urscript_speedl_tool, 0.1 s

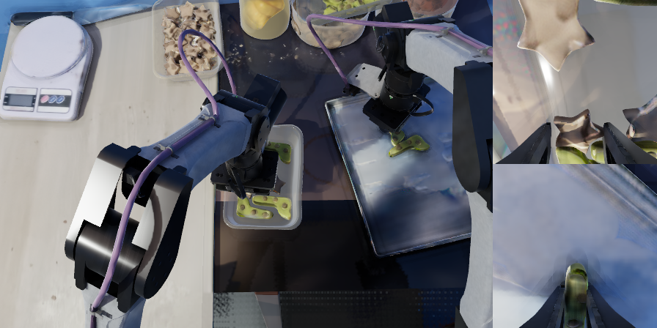R 191 845 442, 0 100 0, 68 0 74, 14. L -63 845 327, -2 100 -2, 99 2 -14, 36. Camera 860, -7 91 40, 100 8 0

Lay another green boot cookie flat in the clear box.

speedl(in_tool([0.003, 0.004, -0.025, 0.00, 0.00, 0.00]), a=5) # right
rq_move(222) # right
speedl(in_tool([0.002, 0.002, -0.027, 0.00, 0.00, 0.00]), a=5) # left
rq_move(152) # left
